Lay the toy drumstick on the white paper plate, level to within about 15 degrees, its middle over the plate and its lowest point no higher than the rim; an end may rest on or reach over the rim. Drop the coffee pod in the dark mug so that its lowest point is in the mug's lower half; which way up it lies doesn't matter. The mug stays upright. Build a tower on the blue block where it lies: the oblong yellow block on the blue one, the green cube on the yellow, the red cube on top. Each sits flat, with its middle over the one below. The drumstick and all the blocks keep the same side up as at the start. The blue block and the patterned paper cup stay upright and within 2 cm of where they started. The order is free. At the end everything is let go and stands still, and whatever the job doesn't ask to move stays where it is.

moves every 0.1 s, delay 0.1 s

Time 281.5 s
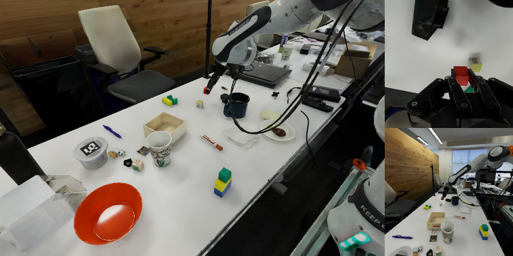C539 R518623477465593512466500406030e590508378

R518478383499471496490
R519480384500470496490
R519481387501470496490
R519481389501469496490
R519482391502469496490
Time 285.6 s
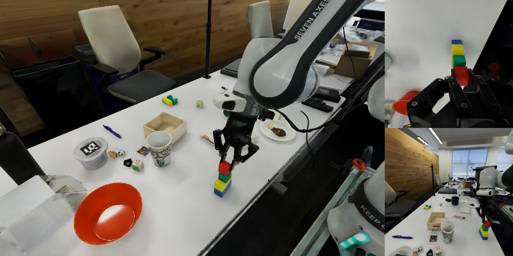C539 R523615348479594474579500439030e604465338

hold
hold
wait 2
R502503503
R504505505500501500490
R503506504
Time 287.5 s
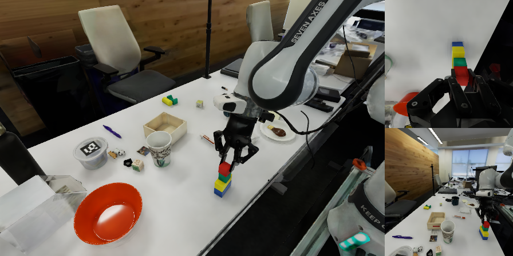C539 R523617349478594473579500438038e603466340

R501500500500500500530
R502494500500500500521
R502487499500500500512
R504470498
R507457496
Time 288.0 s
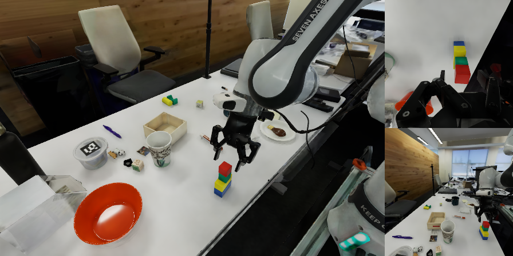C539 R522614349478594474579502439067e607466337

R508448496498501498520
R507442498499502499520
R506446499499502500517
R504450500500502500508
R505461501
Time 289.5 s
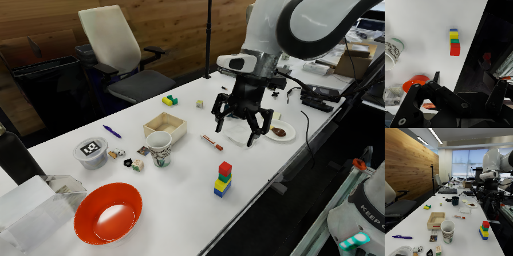C539 R524590348479594473579500438087e632469325

hold
hold
hold
hold
hold
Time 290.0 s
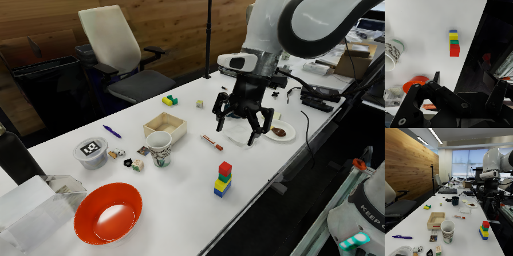C539 R525590349479594473578500438087e632469324

hold
hold
hold
hold
hold
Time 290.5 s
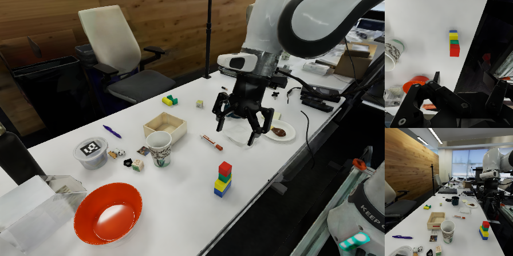C539 R525590349479594473578500438087e632469324

hold
hold
hold
hold
hold
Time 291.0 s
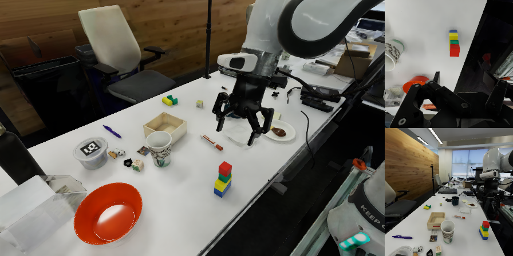C539 R525590349479594473578500438087e632469324

done
